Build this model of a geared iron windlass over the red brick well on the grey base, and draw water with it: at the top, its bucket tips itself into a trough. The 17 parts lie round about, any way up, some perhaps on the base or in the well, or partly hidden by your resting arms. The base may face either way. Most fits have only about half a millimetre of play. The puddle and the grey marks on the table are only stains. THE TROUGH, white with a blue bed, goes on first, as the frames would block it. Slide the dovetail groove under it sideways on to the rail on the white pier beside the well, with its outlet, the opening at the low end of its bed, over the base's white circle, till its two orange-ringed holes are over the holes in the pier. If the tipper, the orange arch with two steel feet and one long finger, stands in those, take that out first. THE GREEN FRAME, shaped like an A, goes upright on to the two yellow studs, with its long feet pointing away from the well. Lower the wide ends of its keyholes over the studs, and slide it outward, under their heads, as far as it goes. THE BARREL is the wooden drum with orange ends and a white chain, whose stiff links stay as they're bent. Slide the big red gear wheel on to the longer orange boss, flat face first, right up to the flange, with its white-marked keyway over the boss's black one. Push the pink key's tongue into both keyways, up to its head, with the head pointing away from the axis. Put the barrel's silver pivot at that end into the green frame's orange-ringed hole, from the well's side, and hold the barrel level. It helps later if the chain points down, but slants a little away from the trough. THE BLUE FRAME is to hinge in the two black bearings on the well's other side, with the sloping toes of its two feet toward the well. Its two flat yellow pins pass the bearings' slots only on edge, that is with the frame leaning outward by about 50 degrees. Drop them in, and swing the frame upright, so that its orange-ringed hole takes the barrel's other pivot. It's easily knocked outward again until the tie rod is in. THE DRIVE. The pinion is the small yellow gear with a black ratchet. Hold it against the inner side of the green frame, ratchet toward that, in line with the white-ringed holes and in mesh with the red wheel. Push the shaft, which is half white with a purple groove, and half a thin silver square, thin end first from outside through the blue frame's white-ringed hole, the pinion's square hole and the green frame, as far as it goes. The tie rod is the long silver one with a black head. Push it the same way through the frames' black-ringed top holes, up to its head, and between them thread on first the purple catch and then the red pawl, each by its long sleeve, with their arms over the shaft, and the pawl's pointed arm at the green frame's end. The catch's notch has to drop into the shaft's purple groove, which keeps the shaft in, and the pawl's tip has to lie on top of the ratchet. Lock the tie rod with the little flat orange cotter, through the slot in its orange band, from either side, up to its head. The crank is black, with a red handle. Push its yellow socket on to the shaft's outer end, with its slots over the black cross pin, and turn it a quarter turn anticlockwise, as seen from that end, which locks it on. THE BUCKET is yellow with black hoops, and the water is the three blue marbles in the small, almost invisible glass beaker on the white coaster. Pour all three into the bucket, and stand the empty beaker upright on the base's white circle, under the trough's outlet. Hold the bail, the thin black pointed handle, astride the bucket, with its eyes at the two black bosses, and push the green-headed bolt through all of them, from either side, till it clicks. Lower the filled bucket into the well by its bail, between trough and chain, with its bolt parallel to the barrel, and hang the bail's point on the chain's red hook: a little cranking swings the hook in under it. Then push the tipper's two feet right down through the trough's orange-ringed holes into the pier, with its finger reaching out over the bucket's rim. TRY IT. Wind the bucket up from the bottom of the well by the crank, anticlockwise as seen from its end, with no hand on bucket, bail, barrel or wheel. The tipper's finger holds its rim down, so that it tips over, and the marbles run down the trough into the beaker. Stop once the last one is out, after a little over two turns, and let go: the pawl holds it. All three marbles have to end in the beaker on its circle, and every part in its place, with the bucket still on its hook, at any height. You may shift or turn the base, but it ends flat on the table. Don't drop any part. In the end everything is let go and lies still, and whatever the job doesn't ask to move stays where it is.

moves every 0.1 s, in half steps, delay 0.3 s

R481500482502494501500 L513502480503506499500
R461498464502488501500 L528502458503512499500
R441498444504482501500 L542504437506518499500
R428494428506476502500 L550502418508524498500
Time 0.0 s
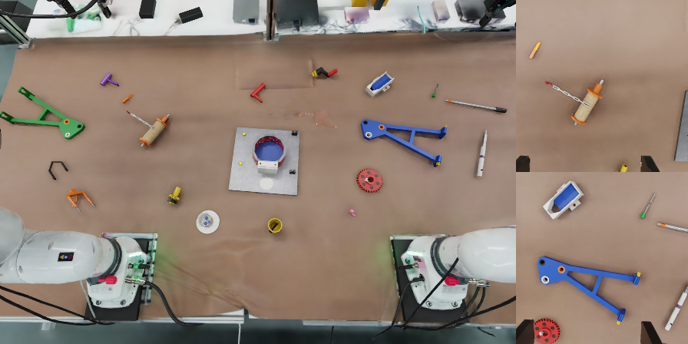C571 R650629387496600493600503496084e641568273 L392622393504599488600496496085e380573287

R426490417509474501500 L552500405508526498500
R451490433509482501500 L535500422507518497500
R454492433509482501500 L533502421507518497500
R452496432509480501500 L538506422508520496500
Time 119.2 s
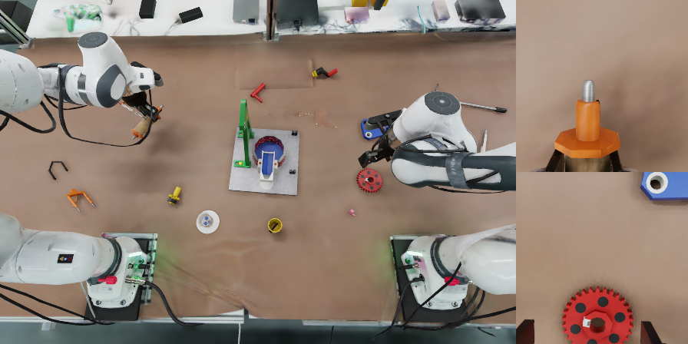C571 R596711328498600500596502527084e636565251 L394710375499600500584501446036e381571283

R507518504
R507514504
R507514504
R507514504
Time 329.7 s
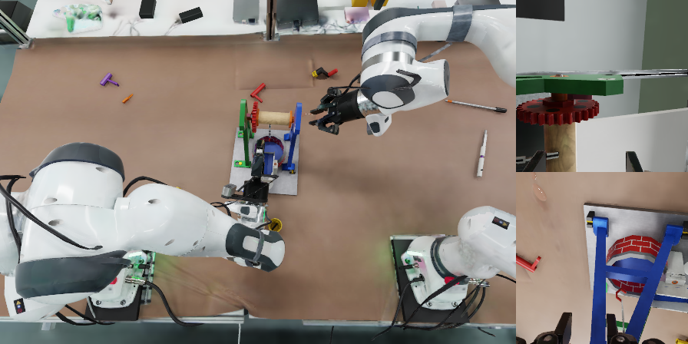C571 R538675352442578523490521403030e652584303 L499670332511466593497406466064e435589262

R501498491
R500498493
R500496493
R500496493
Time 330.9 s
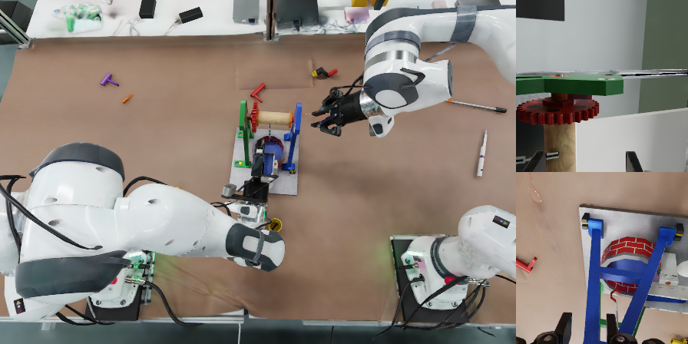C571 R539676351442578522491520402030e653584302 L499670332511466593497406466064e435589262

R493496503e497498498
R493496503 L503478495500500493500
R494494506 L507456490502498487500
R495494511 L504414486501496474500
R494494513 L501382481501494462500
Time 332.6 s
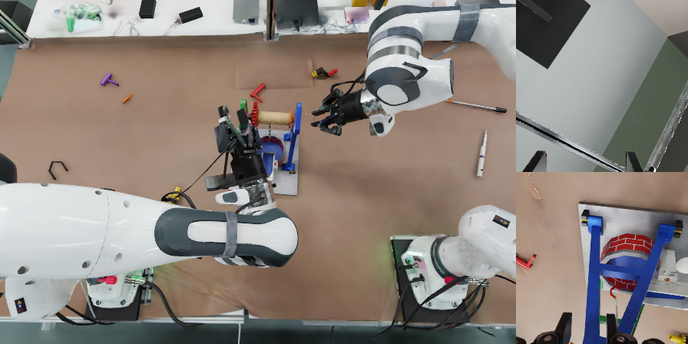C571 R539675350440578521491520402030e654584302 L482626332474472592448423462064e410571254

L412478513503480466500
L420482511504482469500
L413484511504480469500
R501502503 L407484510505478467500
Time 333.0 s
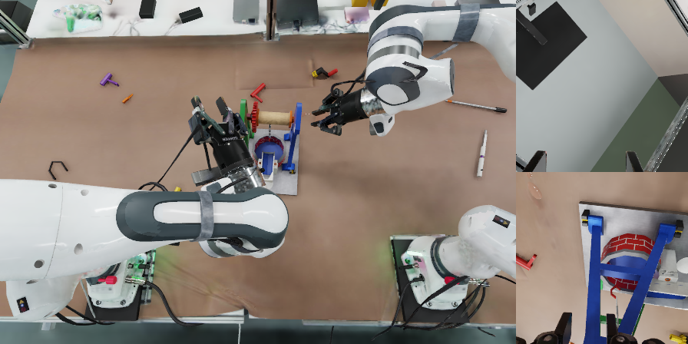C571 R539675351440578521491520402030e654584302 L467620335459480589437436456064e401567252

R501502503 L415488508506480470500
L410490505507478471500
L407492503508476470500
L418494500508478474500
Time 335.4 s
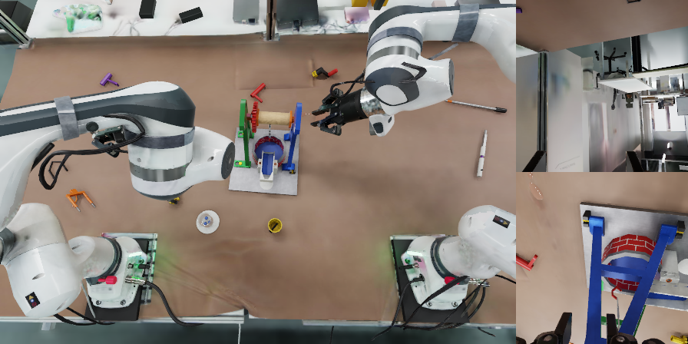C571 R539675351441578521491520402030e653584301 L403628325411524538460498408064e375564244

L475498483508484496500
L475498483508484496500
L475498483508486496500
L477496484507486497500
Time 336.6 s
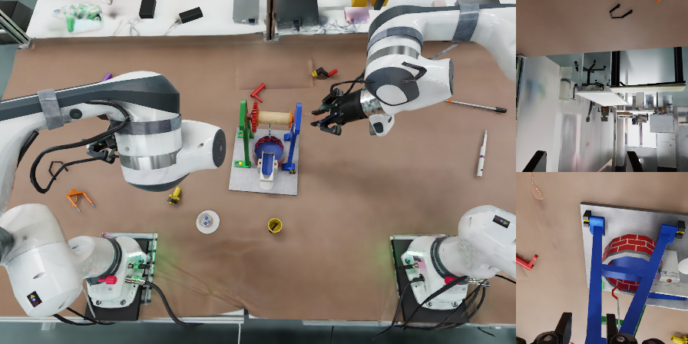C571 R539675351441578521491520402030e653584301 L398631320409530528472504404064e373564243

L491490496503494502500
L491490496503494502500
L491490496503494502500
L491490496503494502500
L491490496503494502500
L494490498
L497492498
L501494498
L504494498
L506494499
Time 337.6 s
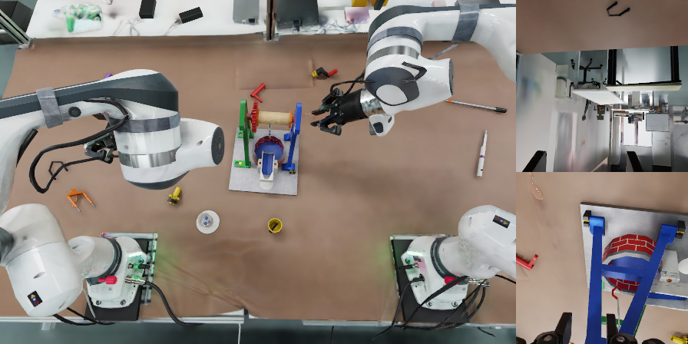C571 R539675351441578521491520402030e653584301 L396631320408529526475505403064e374564243

L506494499
L506496499
L504496501
L504496501
L504496501
L504496501
L504496501
L486510481506486492500
L470522463508472484500
L460534449512462479500
L455540446514458476500
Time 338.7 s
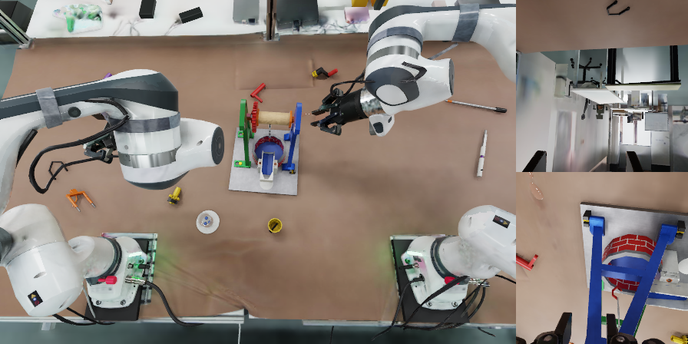C571 R539675351441578521491520402030e653584301 L396631320408529525475506403064e373564243

L456544444514456476500
L458548441514454476500
L464552439514454478500
L470556441514454478500
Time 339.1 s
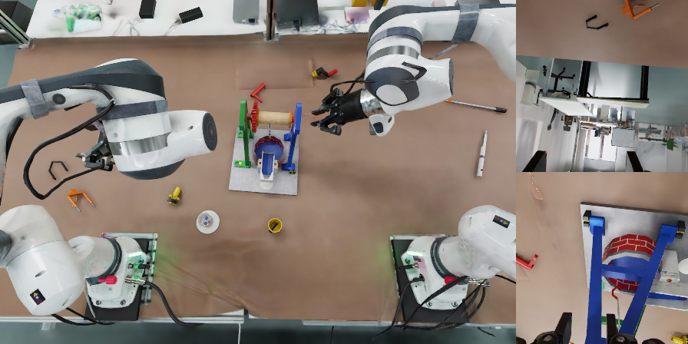C571 R539675351441578521491520402030e653584301 L392635312408537510495513401064e372564242

L479560445514454478500
L485562447514454478500
L492566451516454477500
L498568453516454477500
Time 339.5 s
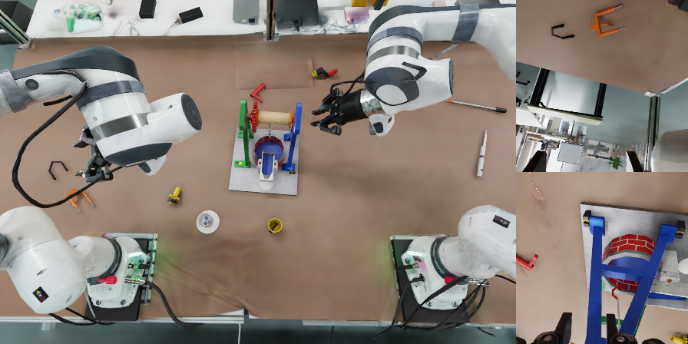C571 R539675351441578521491520402030e653584301 L387642302412547490522520404064e370564240

L506570456516454477500
L511570459516454477500
L517574463516452477500
L523576470516452477500
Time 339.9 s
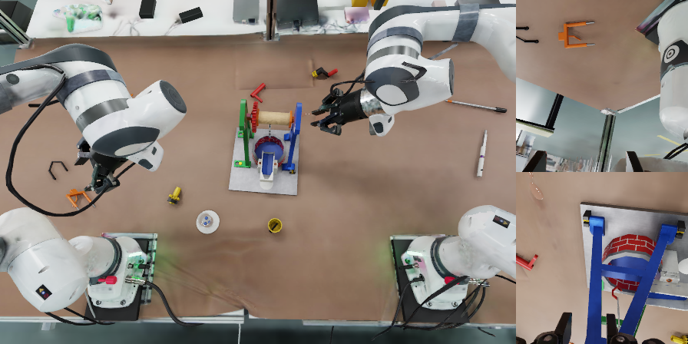C571 R539675351441578521491520402030e653584301 L387649295421555475544522413064e368565238

L528580476514452476500
L534582482514452476500
L539586492515454474481
L543588500516454472481
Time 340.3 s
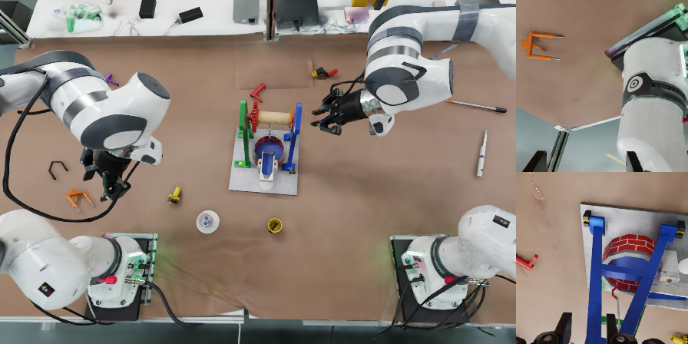C571 R539675351441578521491520402030e653584301 L391660289438567460568522430064e367565236

L531564501513468480481
L532564509513472480500
L537568517514474478500
L537568520513476477500
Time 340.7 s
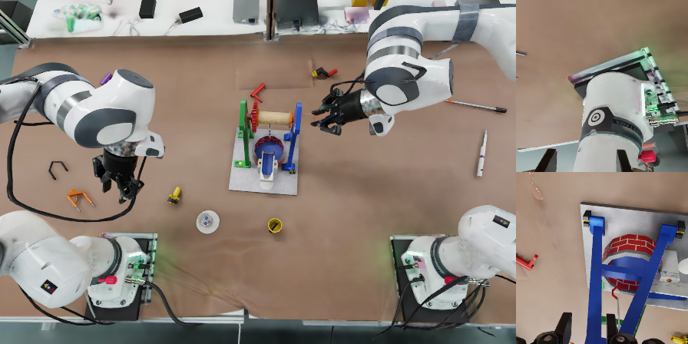C571 R539675351441578521491520402030e653584301 L398671288457577452585516450047e367565236

L537572527513478477500
L537574534513480477500
L542580542513482477500
L529564532508486484500
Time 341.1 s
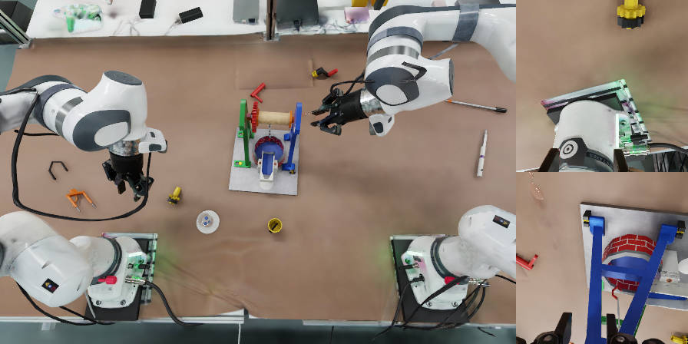C571 R539675351441578521491520402030e653584301 L404680291472584454592510462044e367565236

L528566538508492484500
L529568546509496482500
L534576557512498479500
L526564544508500484500
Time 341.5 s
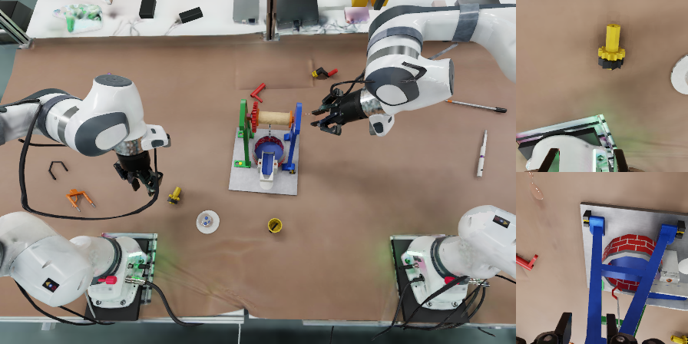C571 R539675351441578521491520402030e653584301 L410689297485590459595502470044e367565238

L522562543508504484500
L523558542510508485500
L523556542510508485500
L519552537509508487500
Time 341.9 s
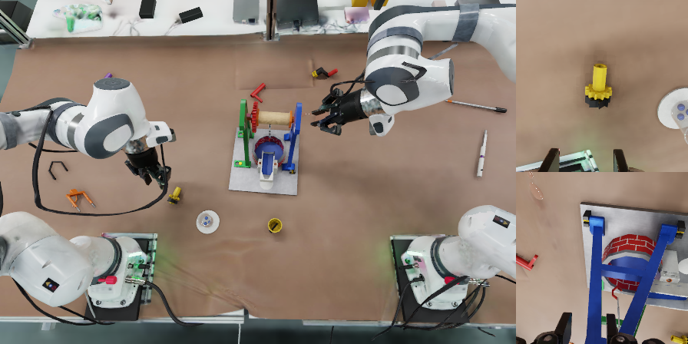C571 R539675351441578521491520402030e653584301 L414696304494593465596496473044e370564242

L513542523504508491500
L507540512502508494500
L505540503501506496500
L504540501501506496500
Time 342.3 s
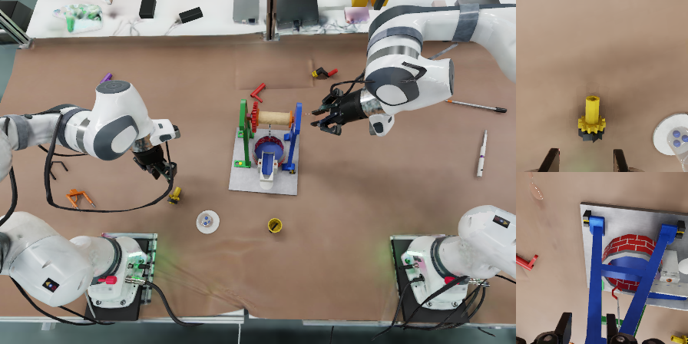C571 R539675351441578521491520402030e653584301 L418702311500596472595491470044e373564247

L504540498499506497500
L505538496499506497500
L505538496499506497500
L505538496499506497500
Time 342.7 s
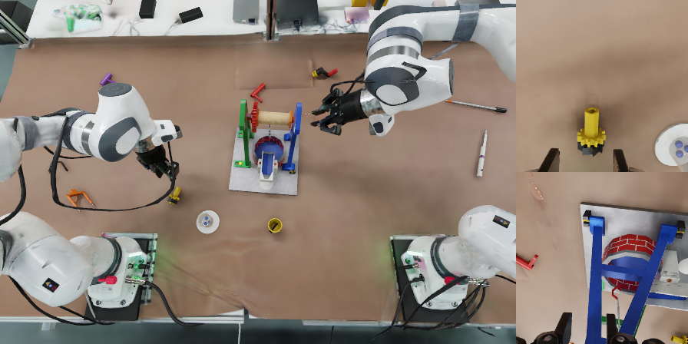C571 R539675351441578521491520402030e653584301 L419705312502596473595490469044e375564250

L503534495
L502528494
L501522496
L501518496
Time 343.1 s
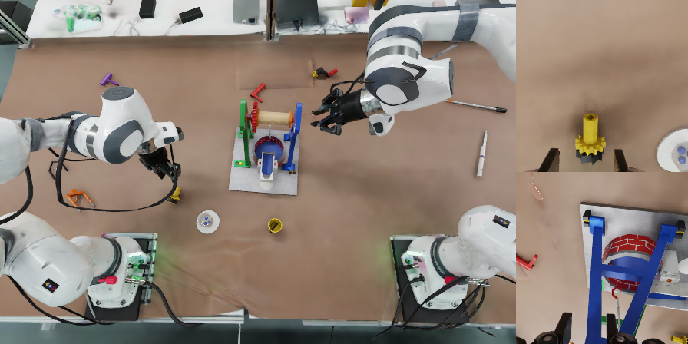C571 R539675351441578521491520402030e653584301 L419708313502596474594489469044e377564253

L501516496
L501516496
L501516496
L501516496
L499512497
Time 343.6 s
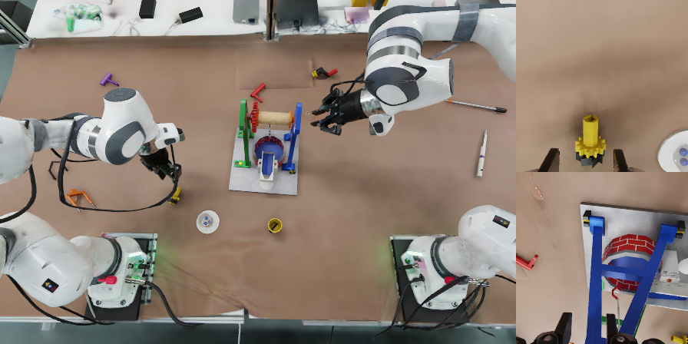C571 R539675351441578521491520402030e653584301 L419709313502596474594489468044e378564254

L499508497
hold
hold
hold
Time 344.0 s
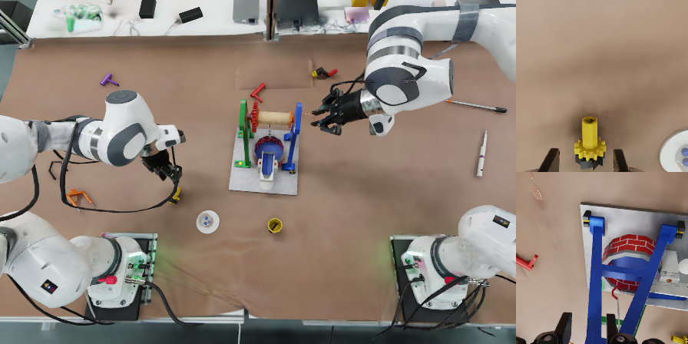C571 R539675351441578521491520402030e653584301 L419711312502596473594489467044e378564255

hold
L500506500
L500510500497498501500
L501518498
L501524496
L501528496
L500530493
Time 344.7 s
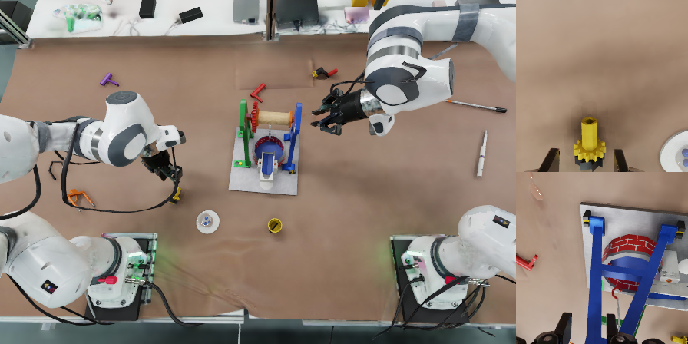C571 R539675351441578521491520402030e653584301 L420712312502596473594488467044e379564256

L500530493
L501528491
L501528491
L501528491
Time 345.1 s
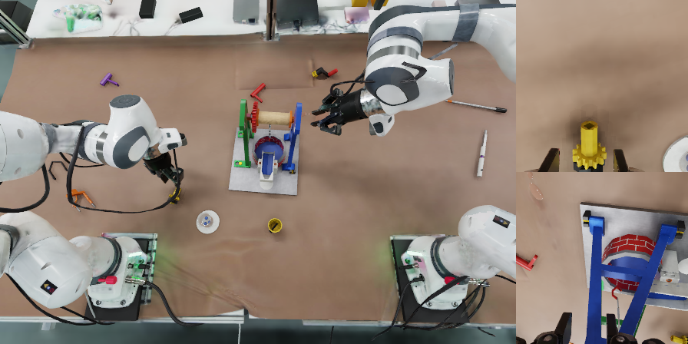C571 R539675351441578521491520402030e653584301 L420716311502596472594488468044e381564259

L501528491
L501528491
L501528491
L502528489
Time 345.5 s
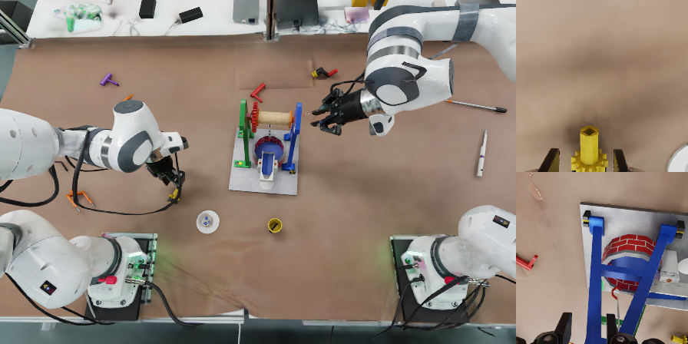C571 R539675351441578521491520402030e653584302 L420720310502596472594488468044e384565262

L504528491
L504526491
L504520491
L504518491
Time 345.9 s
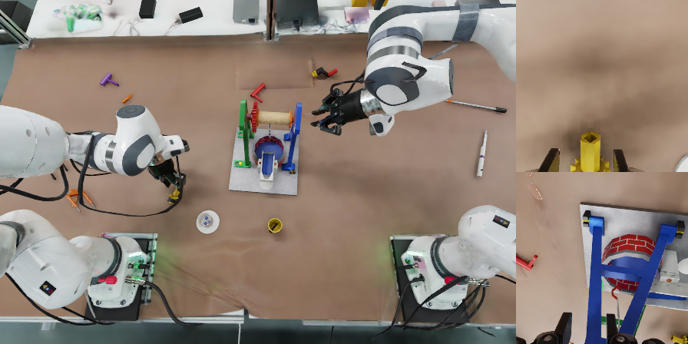C571 R539675351441578521491520402030e653584302 L419723309503596472594488468044e386565264

L504518491
L506514492
L506514492
L506514492
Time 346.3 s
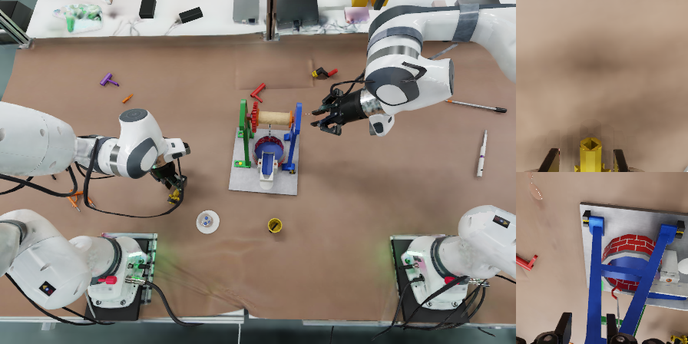C571 R539675351441578521491520402030e653584302 L419727308502596472594488468044e389566267

L504510493
L504508493
L504504493
L506502494
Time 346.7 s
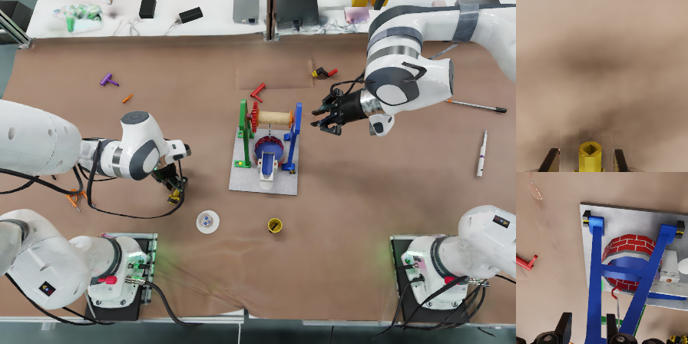C571 R539675351441578521491520402030e653584302 L419729308502596472594488468044e390567269

L505500496
L505500496
L505500496
L505500496
L505500496
L505500496
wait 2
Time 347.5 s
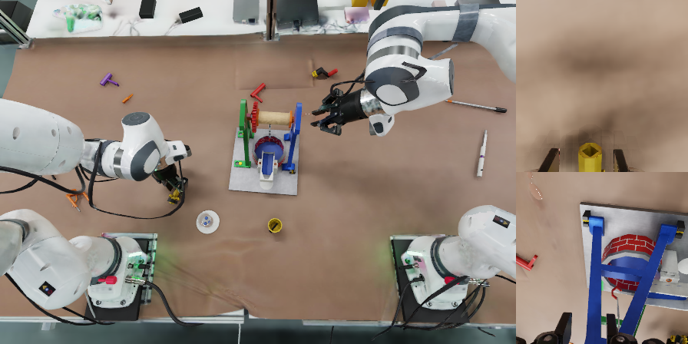C571 R539675351441578521491520402030e653584302 L420729308502596472594489468044e391567269

hold
hold
hold
hold
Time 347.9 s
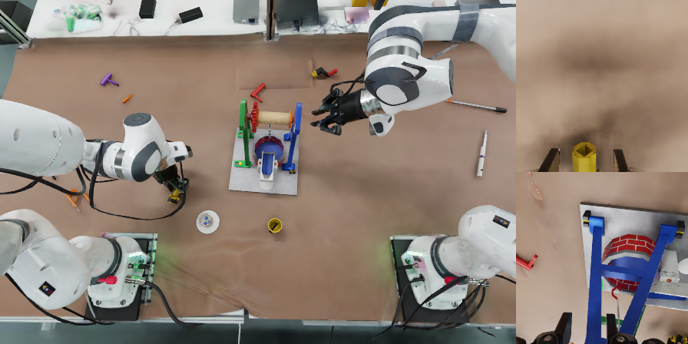C571 R539675351441578521491520402030e653584302 L420729307502596472594488467044e391567269

hold
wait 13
L500500500500500500460
L500500500500500500460
L500500500500500500460
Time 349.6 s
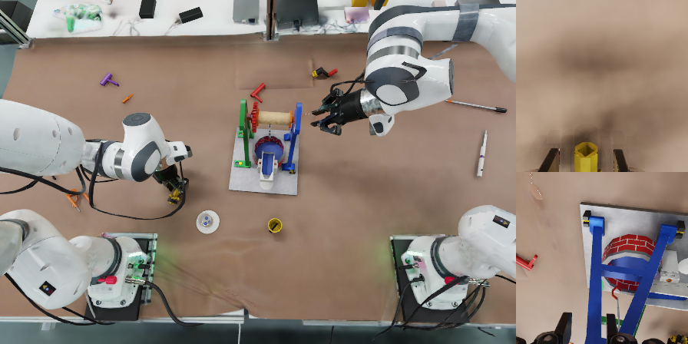C571 R539675351441578521491520402030e653584302 L420730307502596472594488468044e391567269

L500500500500500500472
L500500500500500500482
L500500500500500500483
L500500500500500500483
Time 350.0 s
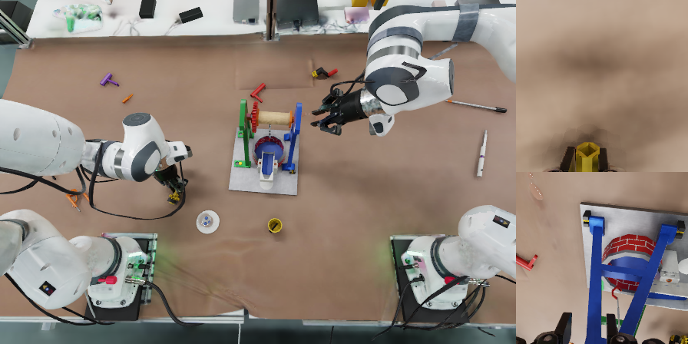C571 R539675351441578521491520402030e653584302 L420730307502596472594488468018e391567269

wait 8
R507502500507500504510 L500484500
R513504502512498511510 L500468500
R529508503523496520509 L498452499
R547514502530494527500 L498436499
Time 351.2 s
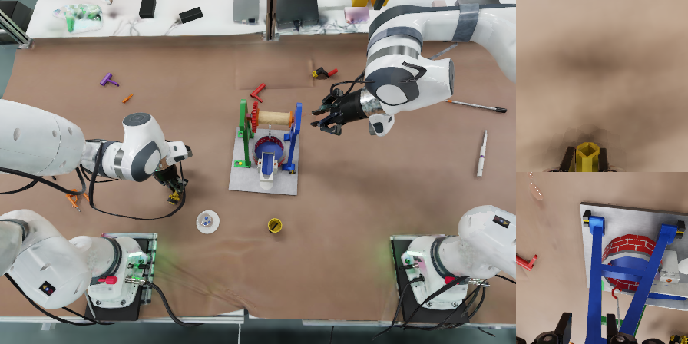C571 R539675351441578521491520402030e654583301 L420730307502596472594488468018e391567269

R569520501538492530500 L497424498
R583530498542492528500 L494418498
R590534495544490524500 L492436497
R590538491545490523500 L491456496
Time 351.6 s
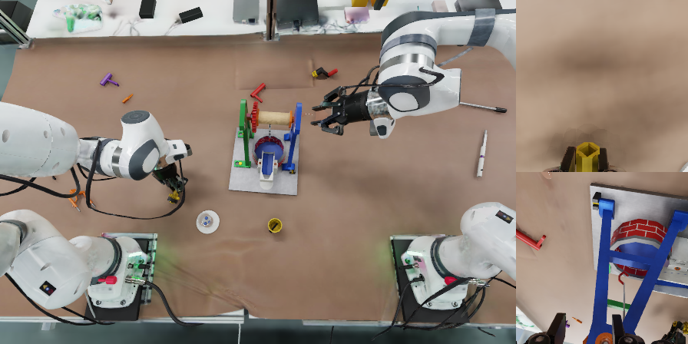C571 R539672352430567526491528404039e660582296 L421726307503596472594488468018e389566266

R590532488543486522500 L487474494
R589524485544484524500 L486484493
R593510480544482524500e613548439 L486488493
R595494477543482529500e633570435 L487486494
